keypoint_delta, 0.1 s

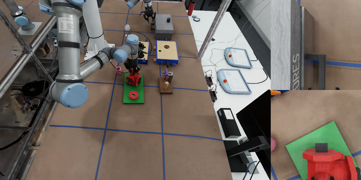R -13 852 772, 0 100 0, 90 0 -44, 29. L 181 870 1559, 24 97 -1, -97 24 4, 42. Camera 986, 1 82 58, 100 -1 0

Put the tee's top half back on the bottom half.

R495499498527500488475500512 L500500500505499500496501500
